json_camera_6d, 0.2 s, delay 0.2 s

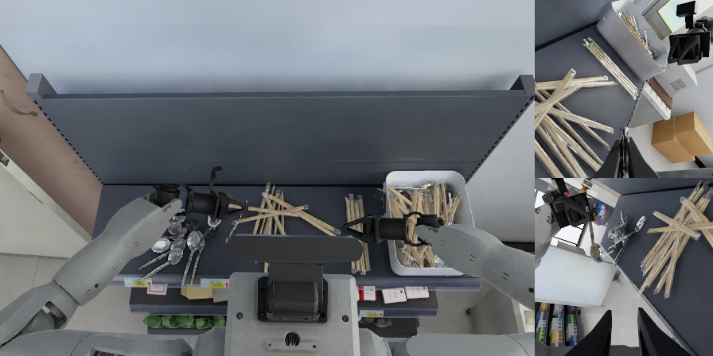R 212 133 1202, -92 2 40, 40 2 92, 21. L -65 83 1235, 94 13 32, 29 25 -93, 6. Camera 1330, -2 -46 -89
{"right": {"position": [0.212, 0.133, 1.202], "rotation": [-0.008, -1.000, 0.028, 0.399, 0.022, 0.917], "gripper": 0.021}, "left": {"position": [-0.065, 0.083, 1.235], "rotation": [0.197, -0.960, -0.197, 0.286, 0.249, -0.925], "gripper": 0.006}}

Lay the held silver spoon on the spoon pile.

{"right": {"position": [0.259, 0.147, 1.203], "rotation": [-0.060, -0.989, 0.132, 0.570, 0.074, 0.818], "gripper": 0.020}, "left": {"position": [-0.096, 0.093, 1.256], "rotation": [0.367, -0.913, -0.179, 0.407, 0.331, -0.852], "gripper": 0.000}}
